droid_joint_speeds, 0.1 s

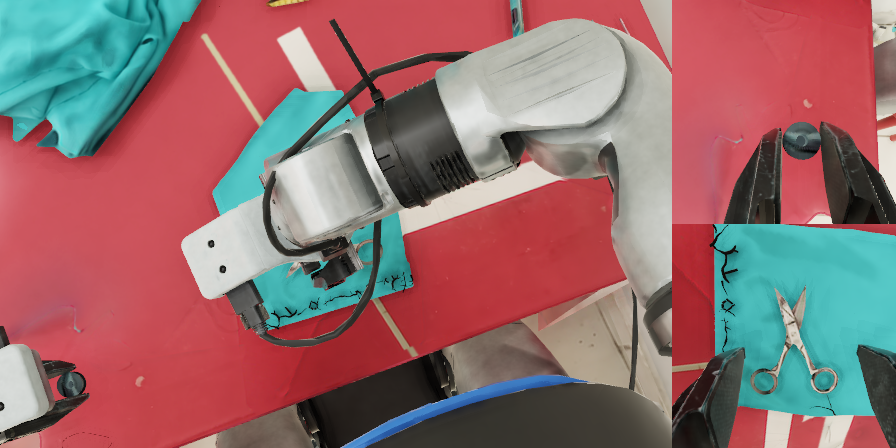R joints -82 -15 90 4 61 66 13, 212 8 40, -2 7 -100, 100 8 -1, 59. L joints 6 64 -3 8 -13 -17 -79, 169 214 66, 1 -67 -75, -100 -3 1, 17. Camera 103 26 749, 16 -6 -99, -35 -94 0

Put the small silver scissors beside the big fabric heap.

[-0.03, -0.04, 0.04, 0.03, -0.05, -0.08, 0.12, 0.30, 0.01, 0.01, 0.01, -0.02, -0.01, 0.01, 0.00, 0.96]
